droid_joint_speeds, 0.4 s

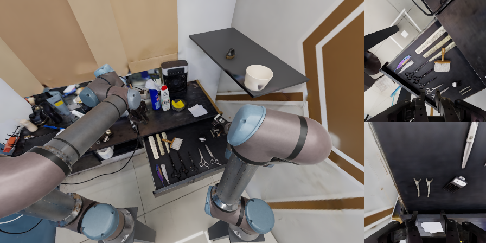R joints 69 -76 144 -191 -67 -29, 527 -258 80, 63 17 -76, -26 97 0, 45. L joints 73 -90 104 -100 -119 98, 445 175 271, -20 -46 -86, 92 -40 0, 22. Camera -88 -5 921, 62 -2 -78, -3 -100 0

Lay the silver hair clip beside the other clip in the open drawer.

done
